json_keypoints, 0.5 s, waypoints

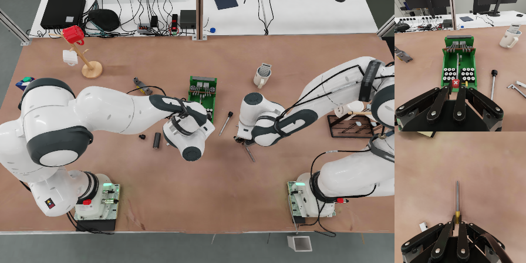R 237 -223 24, -20 -8 -98, -42 91 1, 13. L 335 21 103, 71 -8 -70, -11 -99 0, 20. Camera -88 20 1054, 35 1 -94, 0 -100 -1
{"right": {"points": [260.3, -212.6, 140.8, 243.7, -237.4, 23.4, 229.9, -207.7, 23.6]}, "left": {"points": [250.4, 29.9, 187.6, 333.0, 0.9, 103.2, 337.3, 41.0, 103.2]}}

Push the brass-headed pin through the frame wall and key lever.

{"right": {"points": [319.9, -221.3, 196.0, 297.3, -230.5, 78.1, 299.2, -210.6, 77.9]}, "left": {"points": [250.6, 30.8, 188.5, 334.0, 11.6, 103.8, 336.2, 31.8, 103.9]}}
